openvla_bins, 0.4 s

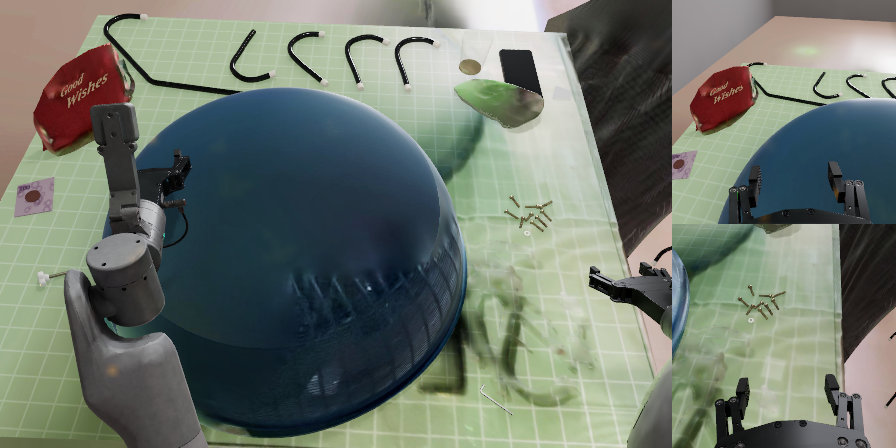R 423 73 842, -9 -34 94, 99 -8 6, 70. L -256 -85 791, -17 -57 80, 98 -15 10, 64. Camera 858, 0 -57 -82

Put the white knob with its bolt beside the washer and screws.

128 128 128 128 128 128 255 81 134 128 120 118 111 229
